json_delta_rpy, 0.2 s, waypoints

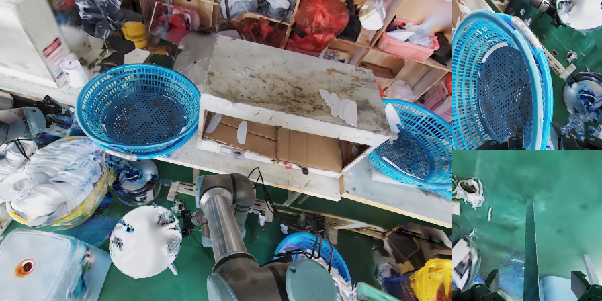R 447 -101 290, 17 54 -82, -97 21 -6, 88. L 786 234 958, 20 -63 -75, -23 72 -66, 36. Camera 62 -60 1703, 48 -29 -83, -33 -93 13

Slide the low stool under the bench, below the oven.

{"right": {"position": {"x": 5.3, "y": 17.8, "z": -12.0}, "rotation": {"roll": 0.0, "pitch": 0.4, "yaw": 0.5}, "grip": 0.63}, "left": {"position": {"x": 0.0, "y": 0.0, "z": -0.2}, "grip": 0.42}}
